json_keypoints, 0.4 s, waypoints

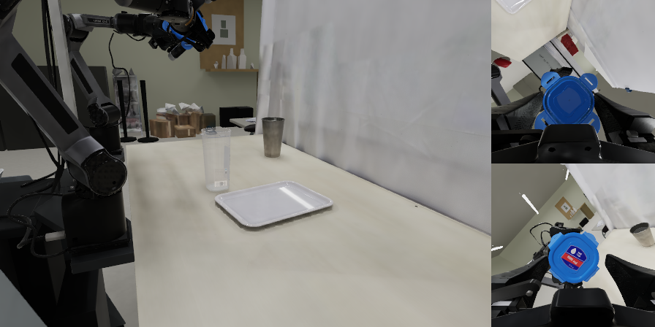R 223 -24 430, 31 95 -6, 67 -26 -70, 99. L 225 1 431, 31 -94 -10, 73 17 66, 88. Camera 48 -833 323, 36 88 -29, 93 -38 0
{"right": {"points": [186.0, -137.8, 437.6, 182.8, -8.3, 472.0, 262.5, -39.2, 388.7]}, "left": {"points": [188.0, 114.1, 443.5, 264.9, 9.9, 466.7, 186.0, -8.4, 395.7]}}

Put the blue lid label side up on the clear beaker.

{"right": {"points": [189.5, -128.2, 441.9, 186.1, 1.1, 477.3, 266.9, -29.4, 394.8]}, "left": {"points": [188.1, 114.4, 443.5, 262.9, 9.7, 465.0, 187.9, -7.7, 397.5]}}
